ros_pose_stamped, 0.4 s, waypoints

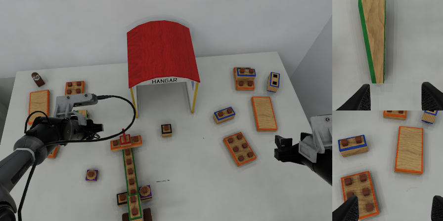R 251 -291 197, 71 0 -70, 0 -100 0, 62. L 391 241 81, 43 -2 -90, 1 -100 3, 43. Camera 31 36 772, 50 -6 -86, -11 -99 0
right_pose: {position: {x: 0.2509, y: -0.2915, z: 0.1975}, orientation: {x: 0.923, y: -0.001, z: 0.386, w: 0.002}}
right_gripper: {position: 0.0619}
left_pose: {position: {x: 0.3908, y: 0.2410, z: 0.0809}, orientation: {x: 0.976, y: 0.010, z: 0.219, w: 0.012}}
left_gripper: {position: 0.0434}

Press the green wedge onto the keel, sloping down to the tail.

right_pose: {position: {x: 0.2509, y: -0.2914, z: 0.1974}, orientation: {x: 0.923, y: -0.001, z: 0.385, w: 0.001}}
right_gripper: {position: 0.0629}
left_pose: {position: {x: 0.3875, y: 0.2564, z: 0.0655}, orientation: {x: 0.985, y: 0.028, z: 0.172, w: -0.004}}
left_gripper: {position: 0.0447}
